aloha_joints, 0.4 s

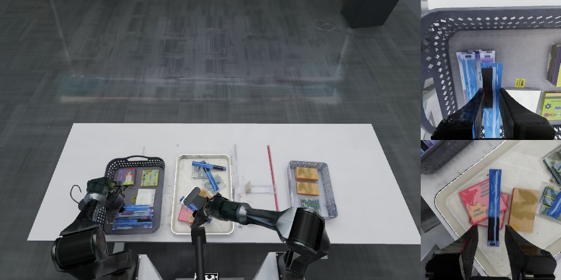R joints 65 96 -56 -9 34 17, 181 24 94, 22 28 -93, 78 -63 -1, 37. L joints 14 82 -39 -1 51 -78, 204 348 88, 0 3 -100, 100 1 0, 19. Camera -84 -18 1031, 54 0 -84, -1 -100 -1
[0.247, 1.431, -0.673, -0.021, 0.886, -1.354, 0.20, 1.129, 1.668, -0.978, -0.158, 0.595, 0.298, 0.38]

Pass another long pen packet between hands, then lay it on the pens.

[0.288, 1.421, -0.649, -0.036, 0.868, -1.329, 0.06, 1.127, 1.673, -0.967, -0.165, 0.608, 0.308, 0.39]
